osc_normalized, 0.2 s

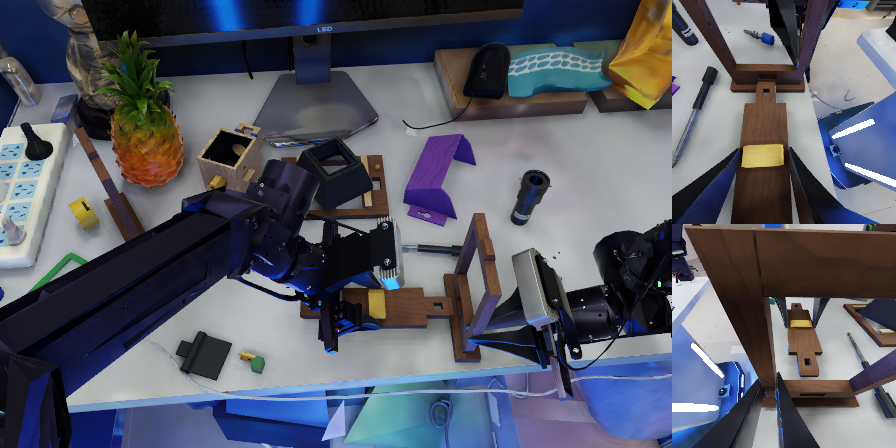R 286 -237 52, 23 89 -39, 97 -25 0, 12. L 361 -134 37, -18 -69 -70, -97 25 -1, 52. Camera 71 -12 607, 59 -15 -80, -25 -97 0

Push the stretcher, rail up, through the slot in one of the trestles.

[0.000, 0.000, 0.000, 0.000, 0.000, 0.000, 1.00, -0.012, -0.022, 0.009, 0.000, 0.000, 0.000, 0.75]
